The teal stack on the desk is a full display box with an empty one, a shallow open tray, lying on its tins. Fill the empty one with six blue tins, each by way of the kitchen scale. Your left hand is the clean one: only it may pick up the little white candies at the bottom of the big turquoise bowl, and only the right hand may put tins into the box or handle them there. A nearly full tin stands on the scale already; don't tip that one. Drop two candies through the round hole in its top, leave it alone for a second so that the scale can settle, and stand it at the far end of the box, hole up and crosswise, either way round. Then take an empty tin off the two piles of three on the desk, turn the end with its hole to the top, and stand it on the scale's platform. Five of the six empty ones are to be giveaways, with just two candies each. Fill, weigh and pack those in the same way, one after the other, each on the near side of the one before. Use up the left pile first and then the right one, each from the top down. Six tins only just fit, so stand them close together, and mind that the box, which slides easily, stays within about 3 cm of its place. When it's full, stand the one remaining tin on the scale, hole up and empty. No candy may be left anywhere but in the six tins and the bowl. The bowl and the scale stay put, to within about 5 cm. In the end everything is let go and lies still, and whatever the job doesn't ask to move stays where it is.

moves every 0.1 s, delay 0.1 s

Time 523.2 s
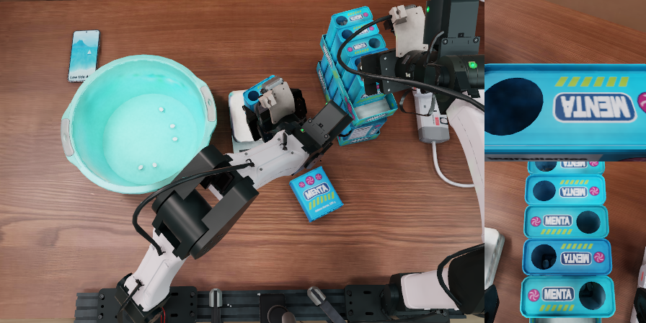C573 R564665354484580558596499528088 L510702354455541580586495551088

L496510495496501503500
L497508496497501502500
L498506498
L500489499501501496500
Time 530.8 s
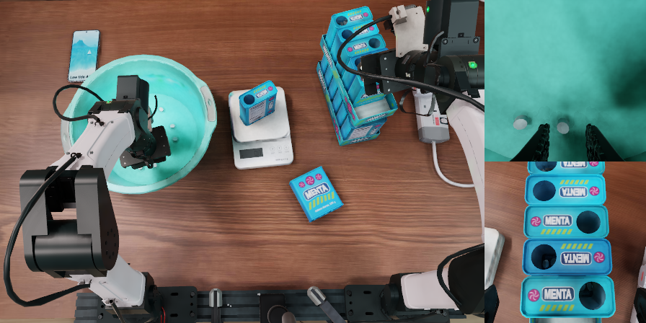C573 R564665354484580558596499528088 L450718323502600504596497528023

L500513491496501500500
L499511492496501500500
L499510492496500500500
L500509493496500500500
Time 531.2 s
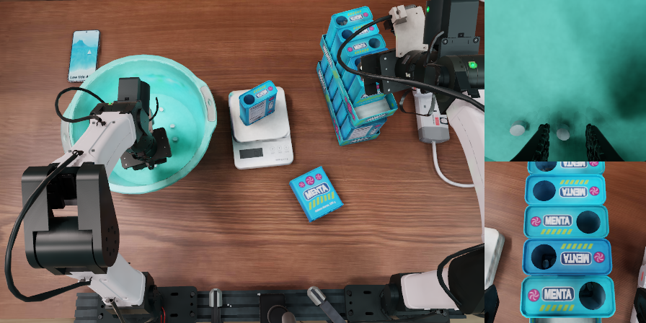C573 R564665354484580558596499528088 L450719323502600503596497528023

L500509493496501500500
L500508493497501500500
L500505495
L500502498
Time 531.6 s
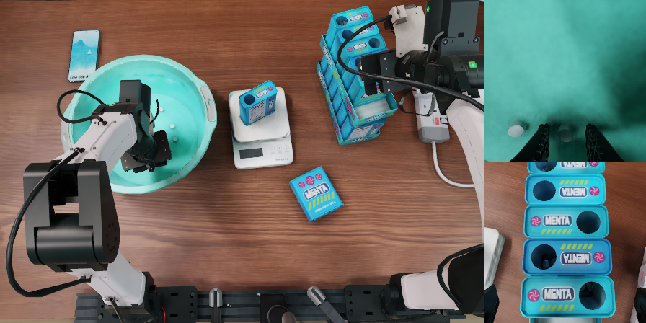C573 R564665354484580558596499528088 L450721321502600500596498528023

hold
hold
L499500500500500500478
L500500500500500500478
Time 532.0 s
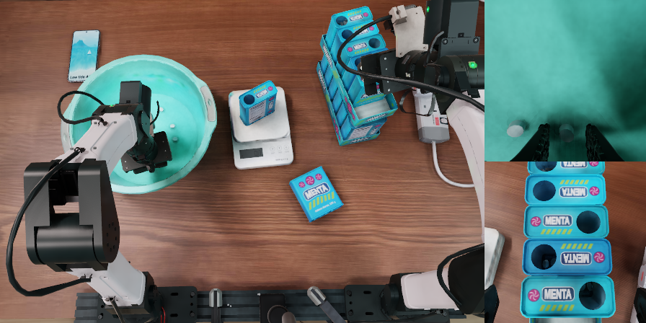C573 R564665354484580558596499528088 L450722321502600500596498528007

L500500500500500500494
L500500500500500500494
L500500500500500500494
L502486507503502502494
L503473514506504504494
L503463512506505504494
L503454512507505504494
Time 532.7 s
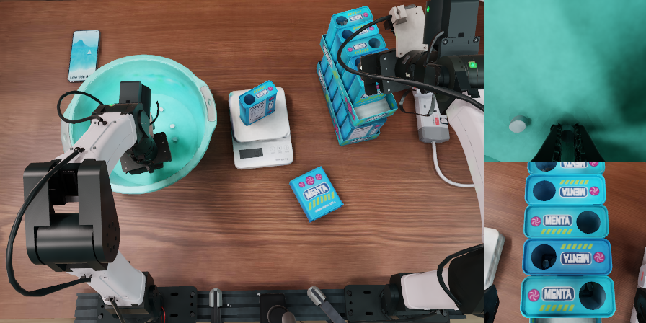C573 R564665354484580558596499528088 L450720320501600498596499526008

L513444517511509503494
L523439522514513502494
L535438527516514501494
L541439528516512501494
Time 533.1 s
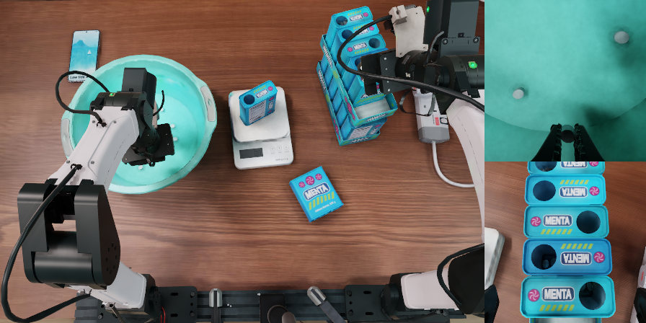C573 R564665354484580558596499528088 L456705323501600505599499515008

L542449525513511501494
L540458524510510500494
L532467520508507501494
L532471520508507500494
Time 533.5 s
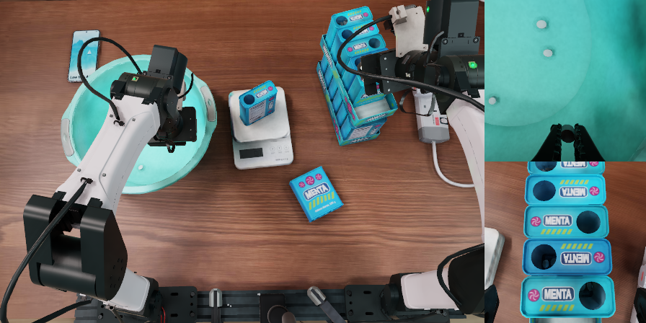C573 R564665354484580558596499528088 L469693329503599514600497501008

L533473518507507500494
L535471518508507500494
L538471519509509500494
L539472519508510500494
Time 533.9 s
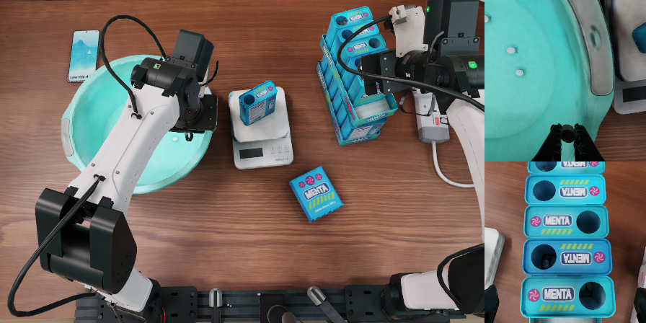C573 R564665354484580558596499528088 L480687334505598519599496491008

L539474519508511500494
L539477521509510499494
L538479522510510499494
L536481522510509499494
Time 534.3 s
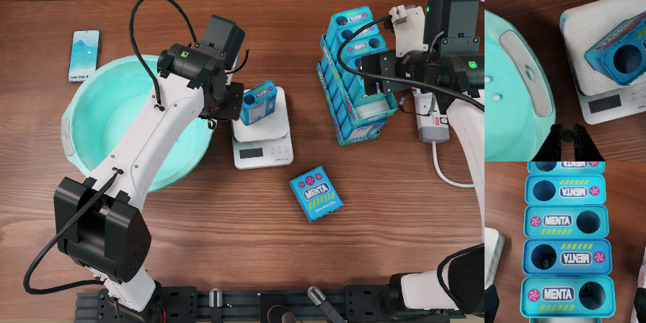C573 R564665354484580558596499528088 L492683339509597524598496480008

L532482520510508499494
L523491516508506500494
L516499512506505501494
L512503509505504501494
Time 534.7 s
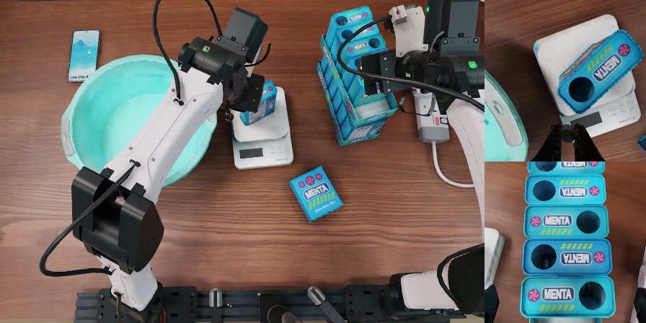C573 R564665354484580558596499528088 L500683344512595529596496473008

L510504507504504502494
L508505503502504502494
L506508501501503502494
L506509501
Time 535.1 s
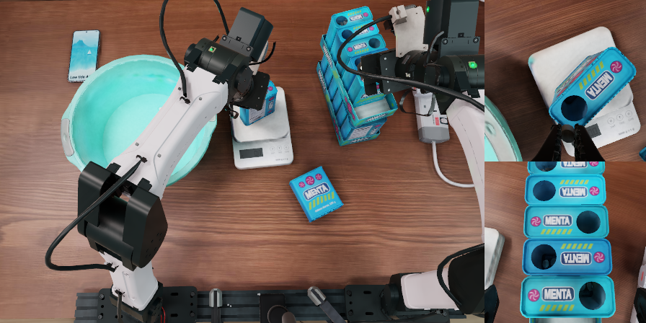C573 R564665354484580558596499528088 L502684347513594532595497470008

L506509501
L507509501
L506507500
L505504498
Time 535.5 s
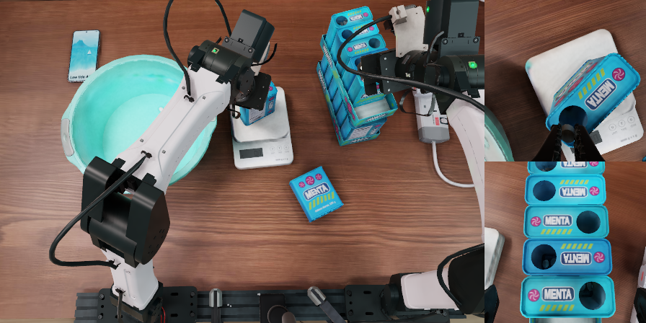C573 R564665354484580558596499528088 L502687348513594532595497470008

L504501498
L504500498
L504500498
L504500498
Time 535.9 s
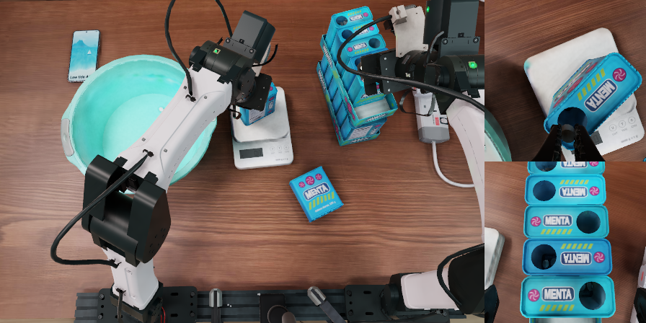C573 R564665354484580558596499528088 L503687348513594532595497469008

L503500499
hold
hold
hold
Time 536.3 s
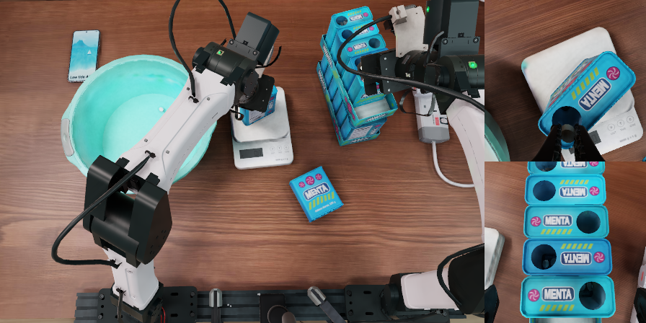C573 R564665354484580558596499528088 L503687347513594532595498469008

hold
hold
L500500500499499500516
L500500500499499500516
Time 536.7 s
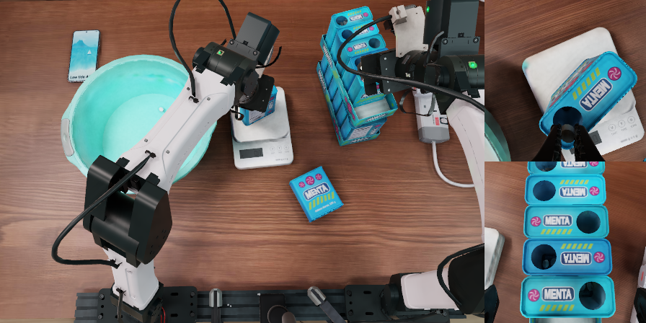C573 R564665354484580558596499528088 L503687347512594532595498469010

L500499500500499500512
L500497500
L500496500
L500497500
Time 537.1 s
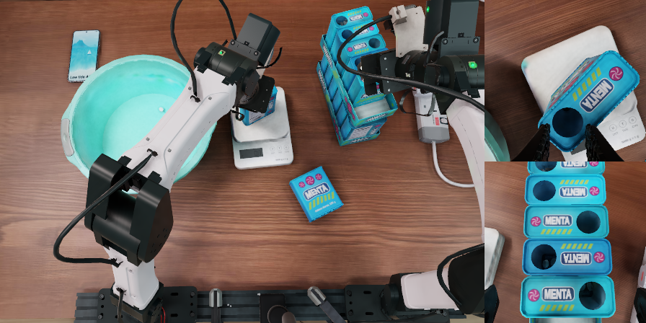C573 R564665354484580558596499528088 L503688347512594531595499469022

L500497500
L500497500
L496486502499500498500
L491475504498501497500
L481466501498502497500
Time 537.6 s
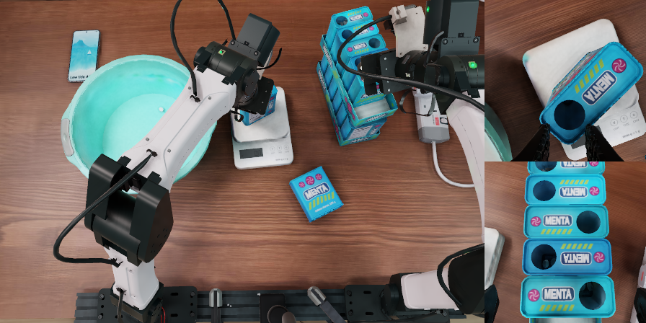C573 R564665354484580558596499528088 L502686345510595529595499469022

L472466495498504498500
L464482487496505499500
L464488485497506499500
L464495481496507499500
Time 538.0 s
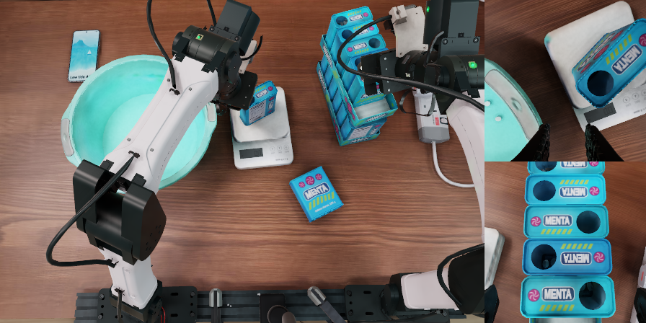C573 R564665354484580558596499528088 L492680343509597523595498468022

L474501482495506500500
L475507482494507500500
L472510480494507500500
L464511477493506500500
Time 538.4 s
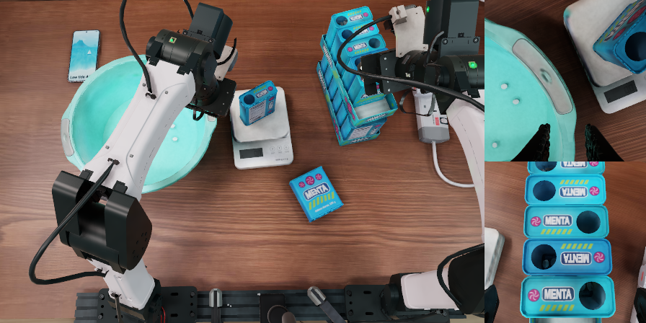C573 R564665354484580558596499528088 L482683338507599515593499464022

L474504483496505500500
L474505487498506499500
L470508487499506499500
L469508489499506499500
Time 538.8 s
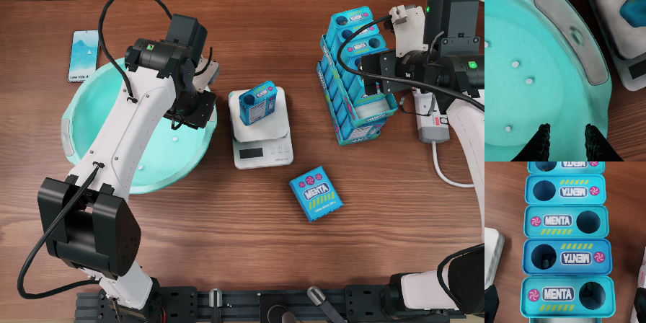C573 R564665354484580558596499528088 L472687333505599509593499462022

L467509488499506501500
L467510487498507502500
L462512484497506504500
L471508489498505503500
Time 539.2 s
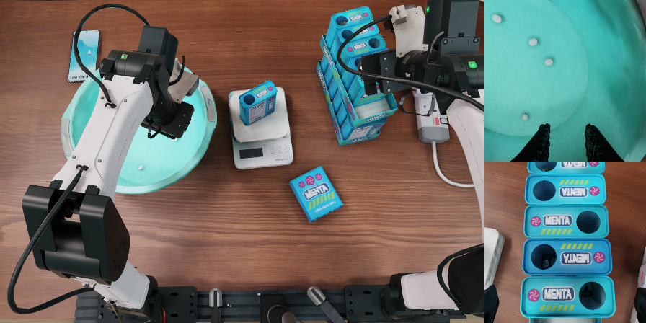C573 R564665354484580558596499528088 L461691329503600504591499459022

L471510488498506503500
L469513486497506503500
L465516483496506503500
L467521483495507503500
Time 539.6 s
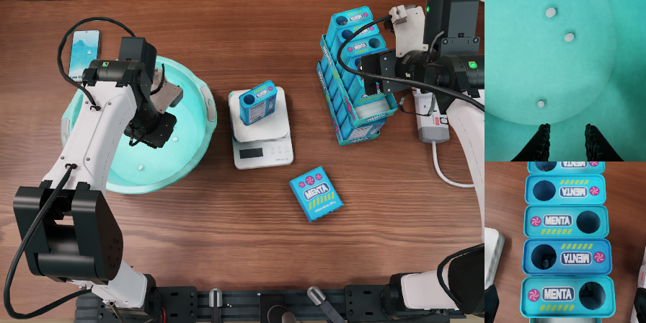C573 R564665354484580558596499528088 L452696325500600499590499457022

L472524484494508503500
L477525485493508502500
L481523487493507502500
L486524489493506501500
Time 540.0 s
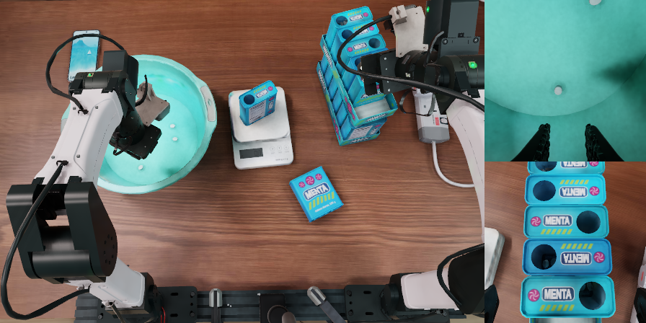C573 R564665354484580558596499528088 L445702321497600494588500452022

L489523490494505501500
L492521492495504501500
L493518492495503501500
L494516493496502501500
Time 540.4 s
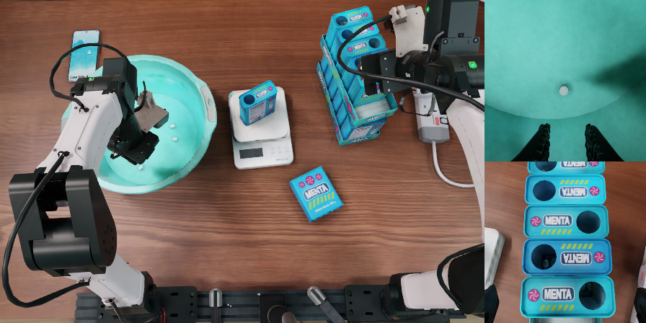C573 R564665354484580558596499528088 L443707320494599489586499448022

L494514493496502500500
L495514495497501500500
L496515496
L496516496
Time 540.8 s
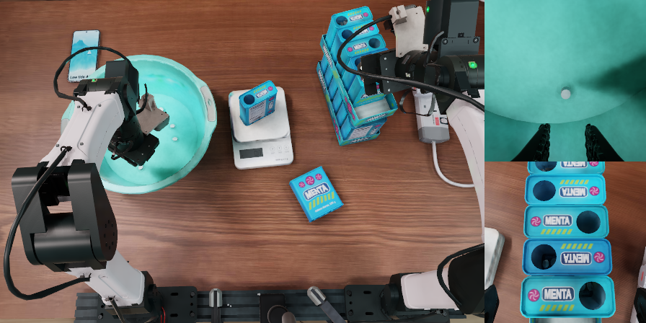C573 R564665354484580558596499528088 L442710320493599489585500447022

L497513495
L497510494
L497507494
L497507495
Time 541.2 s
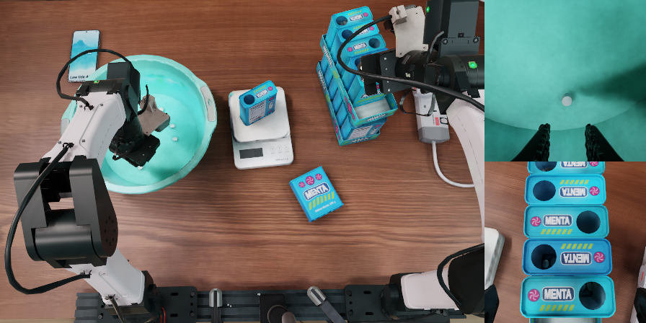C573 R564665354484580558596499528088 L442711320493599488585500447022

L497507495
L497507495
L497506495
L499503497
hold
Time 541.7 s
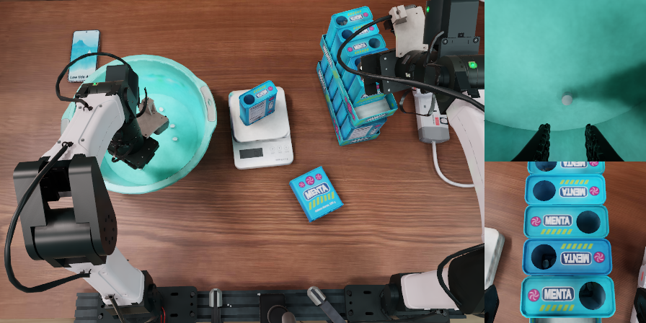C573 R564665354484580558596499528088 L441713319493599486585499447022

hold
hold
L500507500
L500512501
